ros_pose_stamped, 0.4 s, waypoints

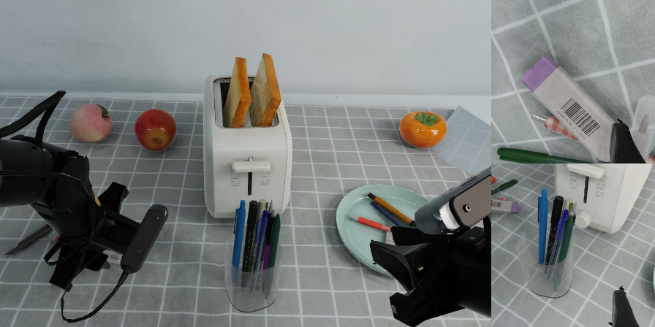R 260 -130 195, 71 44 -55, 53 -84 2, 25. L 363 206 37, 27 -1 -96, -89 36 -26, 24. Camera 16 29 525, 74 -3 -67, -1 -100 3
right_pose: {position: {x: 0.2598, y: -0.1301, z: 0.1953}, orientation: {x: -0.844, y: -0.249, z: -0.459, w: 0.125}}
right_gripper: {position: 0.0254}
left_pose: {position: {x: 0.3627, y: 0.2059, z: 0.0372}, orientation: {x: -0.558, y: 0.818, z: -0.083, w: 0.111}}
left_gripper: {position: 0.0239}

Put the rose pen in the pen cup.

right_pose: {position: {x: 0.2600, y: -0.1301, z: 0.1954}, orientation: {x: -0.843, y: -0.250, z: -0.458, w: 0.127}}
right_gripper: {position: 0.0262}
left_pose: {position: {x: 0.3644, y: 0.2036, z: 0.0262}, orientation: {x: -0.560, y: 0.817, z: -0.085, w: 0.105}}
left_gripper: {position: 0.0236}
